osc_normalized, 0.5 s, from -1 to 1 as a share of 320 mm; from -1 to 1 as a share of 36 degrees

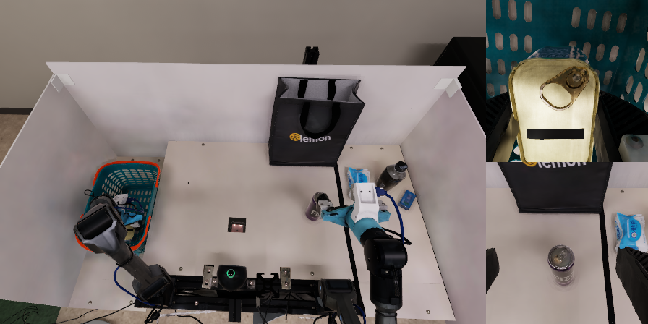R 210 -277 487, 77 4 -63, 4 -100 -1, 92. L 228 483 101, -2 -1 -100, 10 -99 1, 52. Camera -114 -15 1198, 52 3 -85, 3 -100 -1

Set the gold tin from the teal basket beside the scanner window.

[0.000, 0.000, 0.000, 0.000, 0.000, 0.000, -1.00, 0.037, -0.089, 0.406, 0.145, -0.233, 0.060, 0.76]
